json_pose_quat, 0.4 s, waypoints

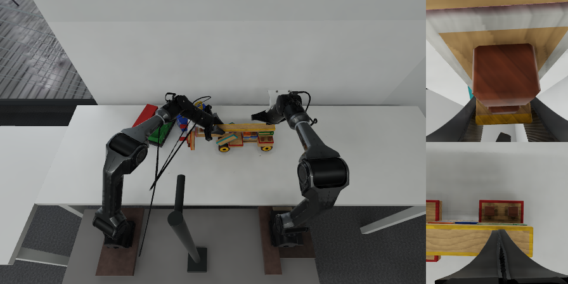R 386 -264 177, 41 3 -91, 8 -100 0, 0. L 382 -75 134, 3 -73 -68, 100 3 2, 31. Camera -175 -37 889, 54 0 -84, 0 -100 0
{"right": {"position": [0.386, -0.264, 0.177], "rotation": [0.008, -0.977, -0.040, -0.208], "gripper": 0.000}, "left": {"position": [0.382, -0.075, 0.134], "rotation": [0.291, 0.643, 0.654, -0.272], "gripper": 0.031}}

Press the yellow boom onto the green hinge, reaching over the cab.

{"right": {"position": [0.379, -0.267, 0.135], "rotation": [0.002, -0.984, -0.037, -0.177]}, "left": {"rotation": [0.285, 0.643, 0.657, -0.272], "gripper": 0.000}}
